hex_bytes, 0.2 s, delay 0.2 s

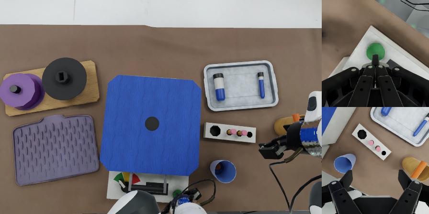R 328 579 4, 0 100 0, 83 0 56, 87. L 73 709 -186, -1 100 -1, -85 -1 -53, 0. Camera 851, 2 99 16, 100 -2 0

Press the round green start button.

8008008008008008000178057FD82780E8087E3FFF
